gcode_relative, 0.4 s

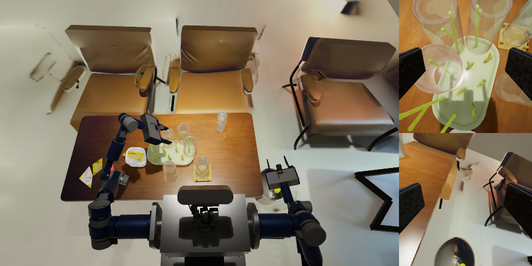R 392 -413 172, 92 -4 -38, 9 -95 31, 86. L 523 195 233, 15 -55 -82, -96 -26 0, 86. Camera -138 11 1414, 50 0 -87, -1 -100 -1

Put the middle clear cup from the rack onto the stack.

T2 G91 G1 X29.8 Y37.4 Z-13.0 A0.2 B0.1 C-1.7 S86.0
